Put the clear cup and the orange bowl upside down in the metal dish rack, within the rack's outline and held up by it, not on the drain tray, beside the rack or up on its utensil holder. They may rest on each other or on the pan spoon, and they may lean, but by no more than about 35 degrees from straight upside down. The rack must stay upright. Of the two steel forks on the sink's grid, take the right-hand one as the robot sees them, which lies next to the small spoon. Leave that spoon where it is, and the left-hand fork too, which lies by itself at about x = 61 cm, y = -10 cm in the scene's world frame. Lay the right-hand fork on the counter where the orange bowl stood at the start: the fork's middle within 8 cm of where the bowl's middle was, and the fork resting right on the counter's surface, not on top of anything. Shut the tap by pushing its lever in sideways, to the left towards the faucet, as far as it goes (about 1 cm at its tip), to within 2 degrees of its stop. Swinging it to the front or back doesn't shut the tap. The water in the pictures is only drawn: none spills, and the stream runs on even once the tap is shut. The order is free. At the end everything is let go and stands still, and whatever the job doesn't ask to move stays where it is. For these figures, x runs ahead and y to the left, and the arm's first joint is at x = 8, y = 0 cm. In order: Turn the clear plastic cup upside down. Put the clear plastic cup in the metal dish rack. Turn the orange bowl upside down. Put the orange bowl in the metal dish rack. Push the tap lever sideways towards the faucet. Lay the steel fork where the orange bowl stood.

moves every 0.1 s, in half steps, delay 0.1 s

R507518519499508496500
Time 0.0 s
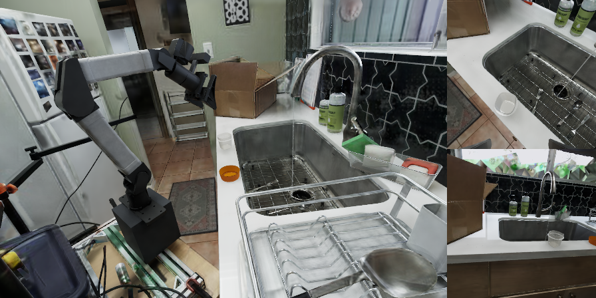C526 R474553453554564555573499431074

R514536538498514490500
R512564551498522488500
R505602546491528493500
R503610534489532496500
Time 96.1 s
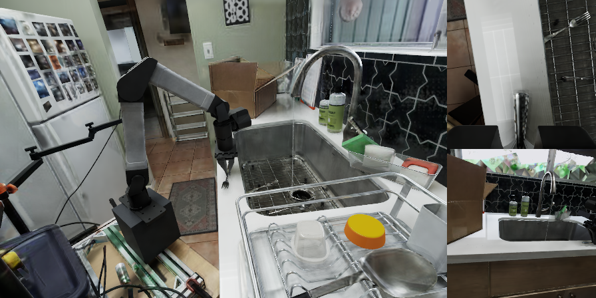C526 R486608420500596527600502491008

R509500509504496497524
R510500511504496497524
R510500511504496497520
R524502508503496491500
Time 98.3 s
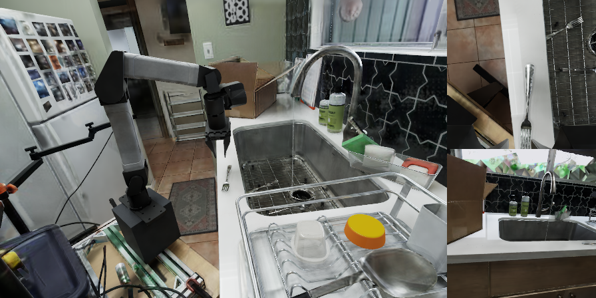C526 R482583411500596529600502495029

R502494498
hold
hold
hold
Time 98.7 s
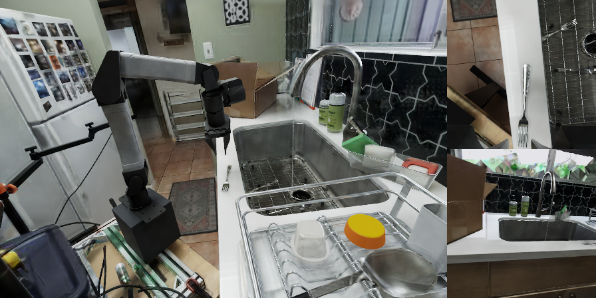C526 R483582411501596529600501495029

hold
hold
hold
hold
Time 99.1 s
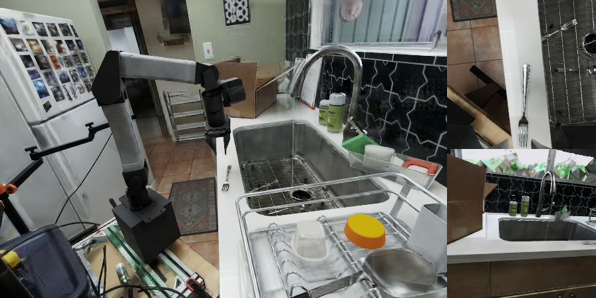C526 R483582411501596529600501495029

hold
hold
hold
hold
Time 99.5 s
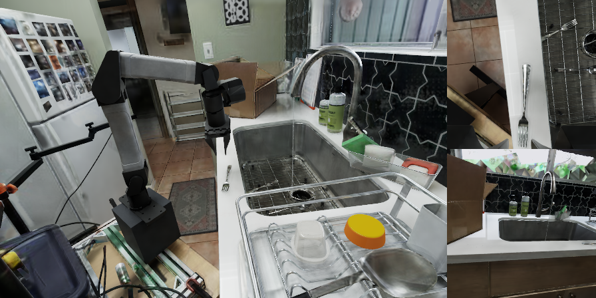C526 R483582411501596529600501495029

hold
hold
hold
hold
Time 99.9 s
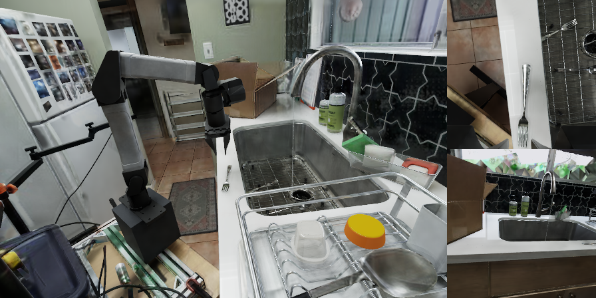C526 R483582411501596529600501495029

done
